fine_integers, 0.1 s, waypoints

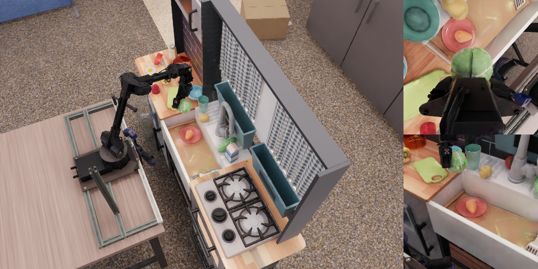R 310 121 77, -35 -25 -90, -62 -66 43, 53. Camera 27 -741 1214, 22 50 -84, 91 -42 -1
31009,12140,7670,25387,-10423,-3324,5320

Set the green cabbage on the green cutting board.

31118,16740,6998,25335,-10064,-3421,4940
